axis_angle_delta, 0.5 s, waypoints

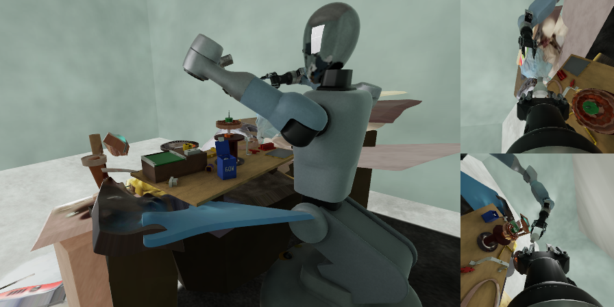R 503 -283 1010, 48 87 -12, 41 -10 91, 39. L 571 -145 967, 21 -81 -55, -55 37 -75, 51. Camera -327 901 1052, 63 -72 -29, -75 -66 -1

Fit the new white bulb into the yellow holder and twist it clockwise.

right position: 0.8 -4.9 2.7; rotation: 0.26 -0.34 -0.90 7.1
left position: 0.8 5.1 -1.6; rotation: 0.93 -0.33 0.19 16.7; gripper: 0.8
